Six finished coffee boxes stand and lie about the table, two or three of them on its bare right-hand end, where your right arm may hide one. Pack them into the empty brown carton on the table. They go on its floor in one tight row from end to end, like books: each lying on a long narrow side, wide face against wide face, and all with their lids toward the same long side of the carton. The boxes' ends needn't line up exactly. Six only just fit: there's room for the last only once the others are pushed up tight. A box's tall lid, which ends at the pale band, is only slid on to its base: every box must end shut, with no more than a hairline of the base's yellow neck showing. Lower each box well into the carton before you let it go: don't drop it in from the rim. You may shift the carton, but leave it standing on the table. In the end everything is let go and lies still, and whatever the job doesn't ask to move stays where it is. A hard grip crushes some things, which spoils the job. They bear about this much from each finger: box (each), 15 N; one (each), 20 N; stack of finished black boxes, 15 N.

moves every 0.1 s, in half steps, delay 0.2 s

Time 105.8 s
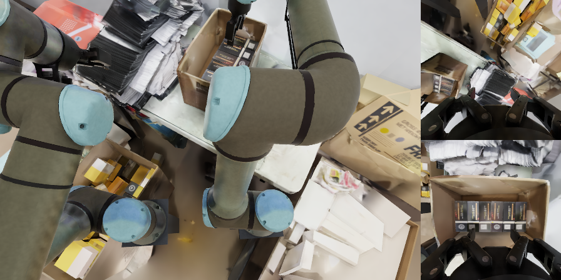C567 R522656413500600500540500591088 L421618347496588547400499494087

hold
hold
hold
hold
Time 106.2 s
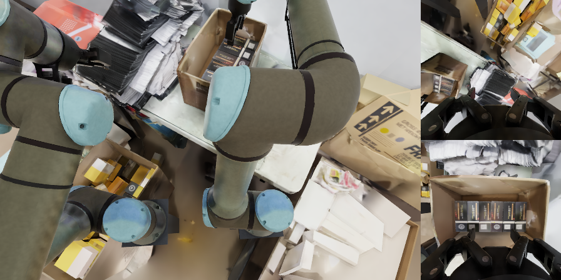C567 R522656413500600500541500591088 L421618347496588547400499494087

hold
hold
hold
hold
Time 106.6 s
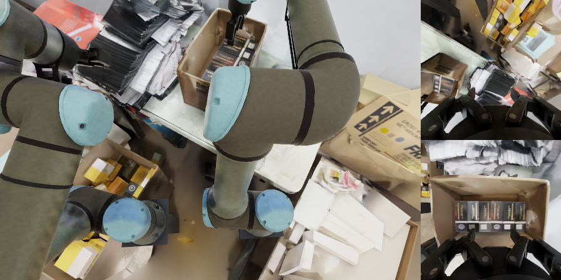C567 R522656413500600500541500591088 L421618347496588547400499494087

done
